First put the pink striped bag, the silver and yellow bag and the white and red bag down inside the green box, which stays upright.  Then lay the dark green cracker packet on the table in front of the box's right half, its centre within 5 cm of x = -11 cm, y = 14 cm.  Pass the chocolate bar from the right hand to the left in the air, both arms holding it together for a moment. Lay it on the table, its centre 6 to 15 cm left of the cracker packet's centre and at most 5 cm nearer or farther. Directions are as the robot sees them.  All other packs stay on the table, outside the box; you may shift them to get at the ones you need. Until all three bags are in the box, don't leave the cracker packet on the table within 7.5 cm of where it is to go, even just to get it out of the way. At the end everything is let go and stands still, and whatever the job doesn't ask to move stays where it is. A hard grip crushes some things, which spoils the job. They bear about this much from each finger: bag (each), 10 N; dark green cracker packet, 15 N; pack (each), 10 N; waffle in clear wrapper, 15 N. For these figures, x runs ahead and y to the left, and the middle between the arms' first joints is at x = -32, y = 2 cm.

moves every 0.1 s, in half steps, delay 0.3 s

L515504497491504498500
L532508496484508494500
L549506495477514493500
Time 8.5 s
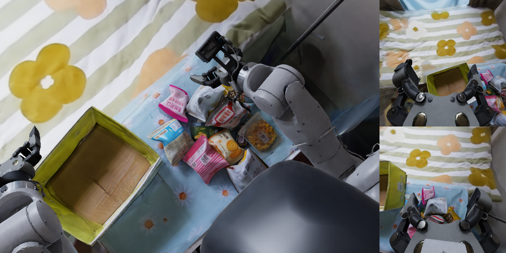C580 R509737339435555552563502578121e600735256 L403701279456556570583497555121e456717181

L559506492470518493500e384396436
L557508488465518494500e374360432
L550512482463518497500
L554512486464518496500
L554508488465516494500
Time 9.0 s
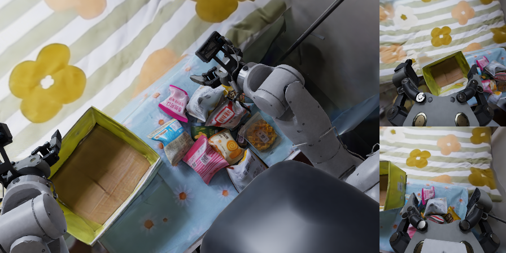C580 R509737339435555552563502578121e600735256 L415704278469572562589499546121e444705177

L553508487467516496500
L553508487468518494500
L554508488467518493500
L555508491467516493500e492400546
L556508493468518494500
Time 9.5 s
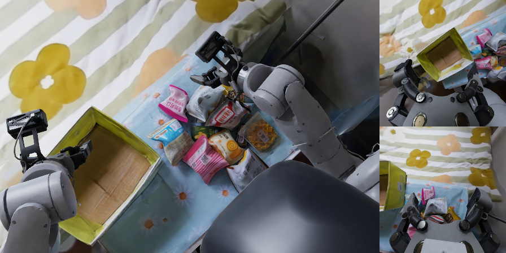C580 R509737339435555552563502578121e600735256 L432709275484590541595503530121e428676176

L555510491468518494500
L556514493467518493500e517424564
L554516496467518493500e524426570
L551520499473510495500
L552524500480504496500
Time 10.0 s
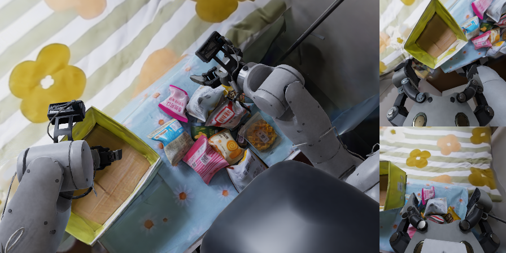C580 R509737339435555552563502578121e600735256 L448712272498599514599501513121e428656187

L560532501491494495500
L560536501501484498500
L561542499505482497500e507492514
L562544501504484495500e509492518
L551542504503482500500
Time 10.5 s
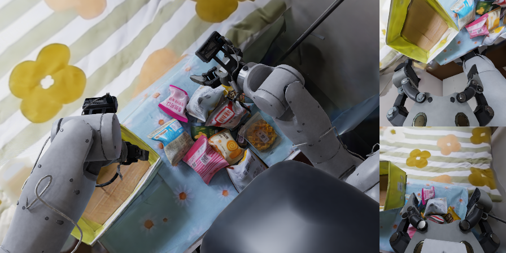C580 R509737339435555552563502578121e600735256 L461718272503600497600497510121e432648200

L556544505504482498500
L560548504505484497500
L560546504505484497500e507534522
L560546504504482495500e509538523
L558548502504482495500
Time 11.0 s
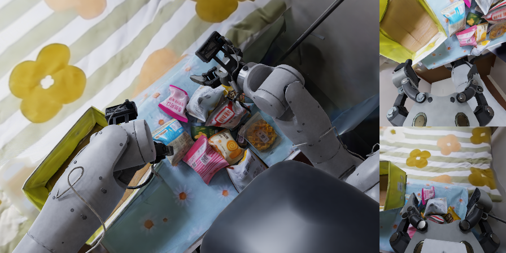C580 R509737339435555552563502578121e600735256 L476729274505600504596494529121e434651205

L560550504505482494500
L547548503504480501500
L543550502504480501500e532478543
L546552502506480500500
L543554502503484500500
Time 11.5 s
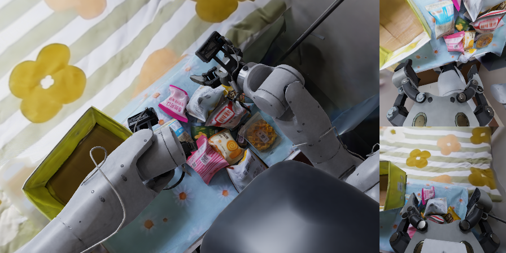C580 R509737339435555552563502578121e600735256 L491741276509599510588488545121e438653212

L548558499501490498500e524540533
L530536499e521510525
L521534497500494500494
L515538504503492500494
L524542499500494497500e519516521
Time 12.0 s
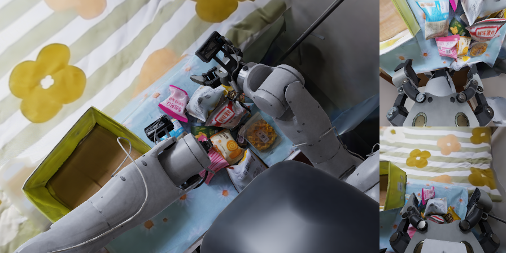C580 R509737339435555552563502578121e600735256 L502753277508599515581485557121e444656220

L515524497e522488521
L504518501500496503500
L503518505503494503500
L511522499e521488518
L510518498e526474522
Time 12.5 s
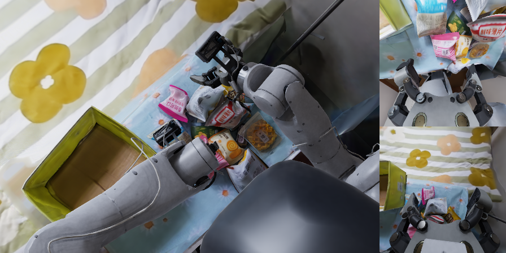C580 R509737339435555552563502578121e600735256 L506761277508598516578484561115e448658225

L497514503500498503500
L499512504
L504514501500496500500e521486515
L508516499e526480519
L499508502
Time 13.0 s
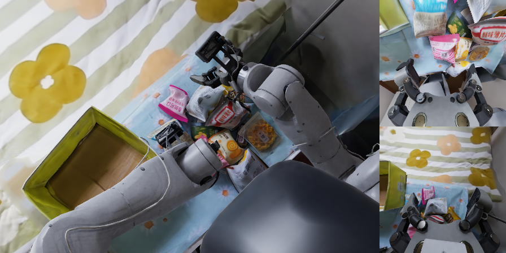C580 R509737339435555552563502578121e600735256 L508765277507598517576483563115e452656228

L496502502
L496500502
hold
hold
hold
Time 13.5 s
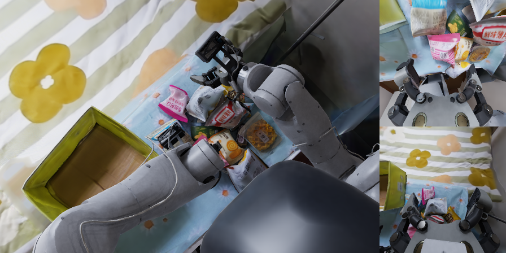C580 R509737339435555552563502578121e600735256 L509767277507598517575483564115e455655231

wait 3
L502514504
L502528507503500500500
L507548504
L507558504e524534518
L507540501e521520515
L504534501
L506534502
L506536500
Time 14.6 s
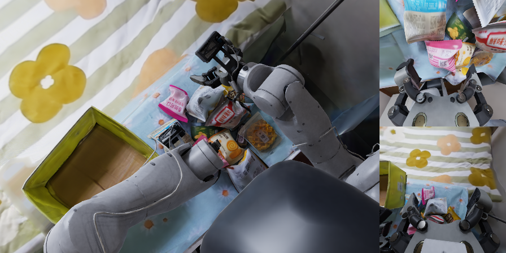C580 R509737339435555552563502578121e600735256 L510776280507598519575482564115e458660233

L506522500
L504518498
L506518500
L505520497
L506518500
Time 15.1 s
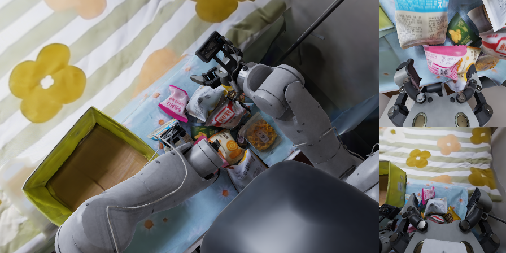C580 R509737339435555552563502578121e600735256 L510782281507598519575482564115e461665234

L504516498
L506516500e498522496
L505516497e497524495
L505508497500500497495
L504502498498500499495
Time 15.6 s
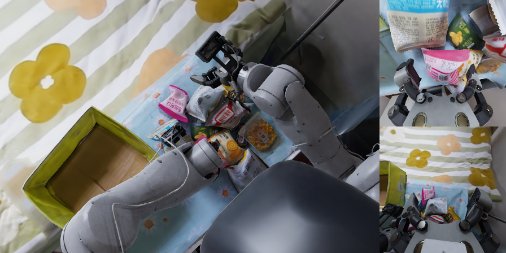C580 R509737339435555552563502578121e600735256 L510786281507598519575482564115e462667235

L504500498498500499494
L504500498500500500494
L505500497500500500494
L505500497498500499494
L504500498498500499494
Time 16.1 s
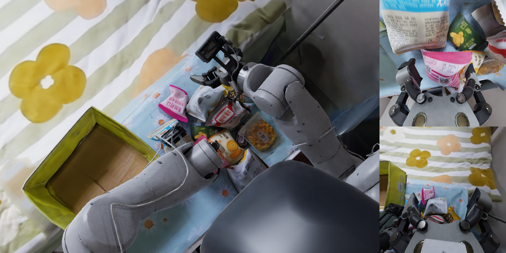C580 R509737339435555552563502578121e600735256 L510788281507598519575482564109e462670234

L502500501500500500494
L500500500500500500494
L500500500500500500494
L500500500500500500494
L500500500500500500495
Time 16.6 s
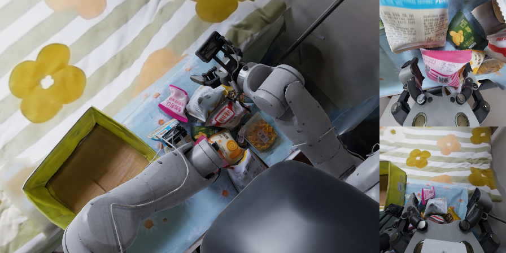C580 R509737339435555552563502578121e600735256 L511788281507598519575482564100e462670234

hold
hold
hold
hold
L500500500500500500495
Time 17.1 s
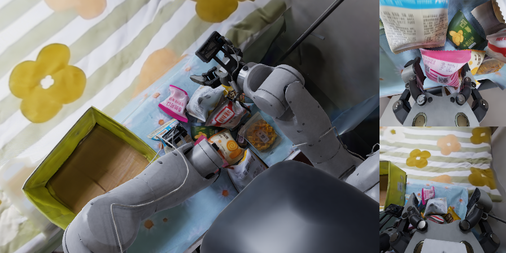C580 R509737339435555552563502578121e600735256 L511787281507598519575482564091e462670234

L500500500500500500495
L500500500500500500494
L500500500500500500494
L500500500500500500494
L500500500500500500494
L500500500500500500494
L500500500500500500494
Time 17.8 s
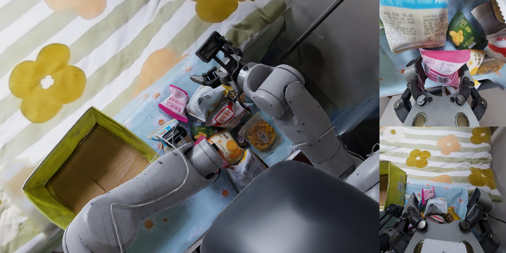C580 R509737339435555552563502578121e600735256 L511787281507598519575482564083e462670234

L500500500500500500495
L500500500500500500495
L500500500500500500507
hold
hold
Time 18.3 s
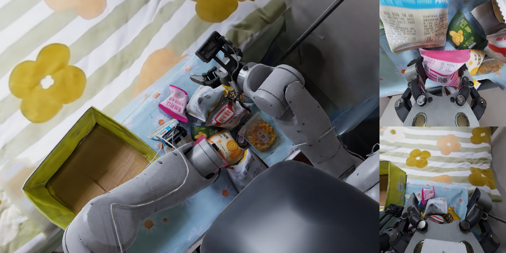C580 R509737339435555552563502578121e600735256 L511787281507598519575482564081e462670234

hold
L500492500
L500484500
L496454502
L492428504
L482408509
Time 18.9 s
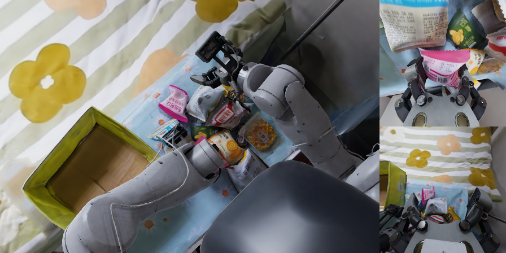C580 R509737339435555552563502578121e600735256 L511787281507598518575482564081e461669234

L475402508
L458400509505496504500
L448400509506494505500
L441412508507496504500
L440424509507496504500e486418464
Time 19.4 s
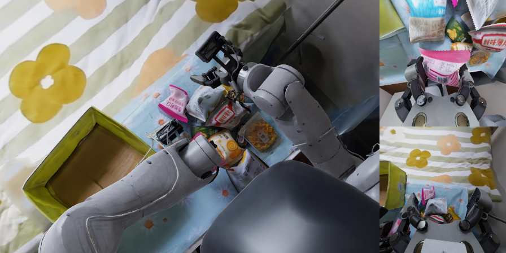C580 R509737339435555552563502578121e600735256 L508771281507598518575483564081e456657232

L437442507505494504500e495426469
L431454507503496505500
L427468506503494505500
L427476506506494505500
L426486503505494504500
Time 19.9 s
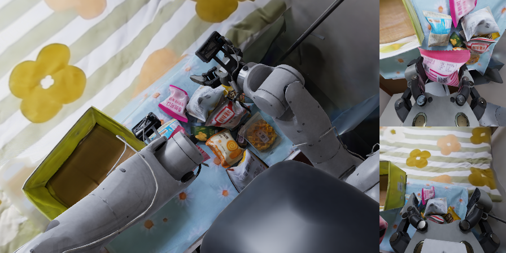C580 R509737339435555552563502578121e600735256 L493750282503597523573482566081e450639223

L425492502502494504500e493476478
L422496505503494505500e494480479
L420496505505496507500
L422498505505494504500
L422498505503494503500
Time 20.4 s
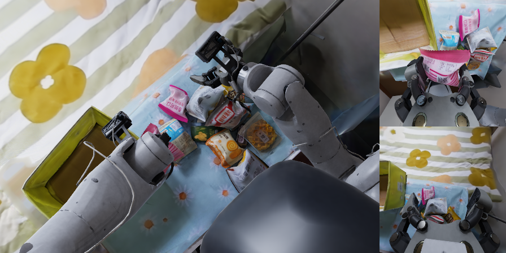C580 R509737339435555552563502578121e600735256 L475746283498597526571483569081e446633215

L422498505503494503500
L422498505505494504500
L422498505505494504500
L422496505503494505500
L422502505503494505500
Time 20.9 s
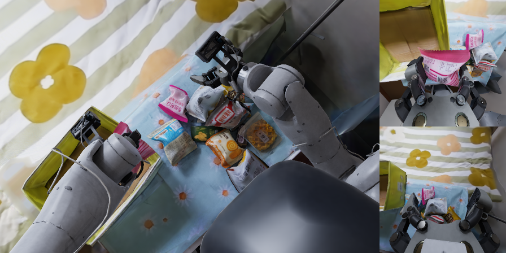C580 R509737339435555552563502578121e600735256 L457746284494596529569483571081e443632211

L425508505505494504500e479520482
L436530501e478536489
L450550500
L474566499
L488574495
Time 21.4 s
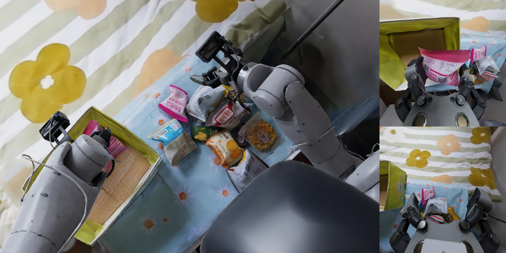C580 R509737339435555552563502578121e600735256 L438747286489594532567483573081e440635207

L500576497
L500576497
L500570497e495560509
L503560497e495554503
L503546500
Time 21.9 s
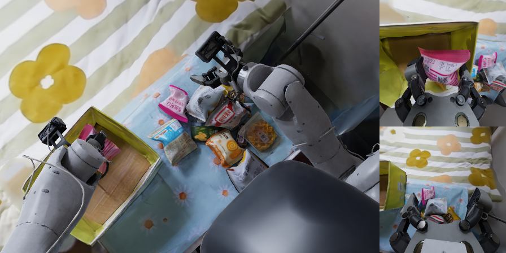C580 R509737339435555552563502578121e600735256 L433763286489594532566483573081e438646210

L502524501
L503520503
L499520504
L502522501
L502518501
